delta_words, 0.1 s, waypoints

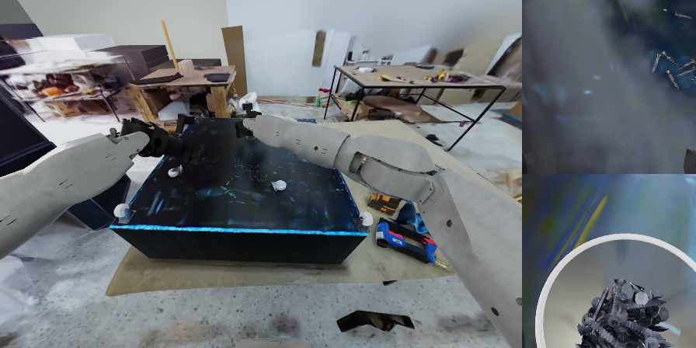R -64 397 725, -18 57 80, 97 -1 23, 84. L -224 340 461, 29 70 65, 91 1 -41, 89. Base. Head 0 43. Camera 449, -1 69 72, 100 1 0

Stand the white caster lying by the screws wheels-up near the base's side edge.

R right 10 up 20 near 40 tipaway 0 close 6 L right 0 tipaway 0 close 1 B500500500
